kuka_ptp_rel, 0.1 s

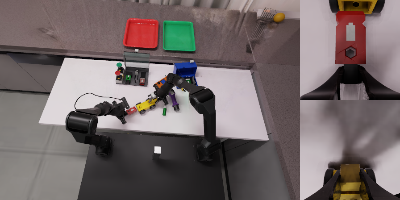R joints 29 127 -85 32 59 71, 310 2 32, -24 41 -88, -86 -51 -1, 22. L joints -8 83 -19 -60 24 106, 203 196 34, 25 -35 -90, -85 -52 -3, 16. Camera -179 37 995, 46 0 -89, 5 -100 2

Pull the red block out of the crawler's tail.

R: GRIP(0.0)
L: PTP_REL {A1 0.18, A2 -3.18, A3 -1.20, A4 6.44, A5 2.52, A6 -7.47}
L: GRIP(0.0)
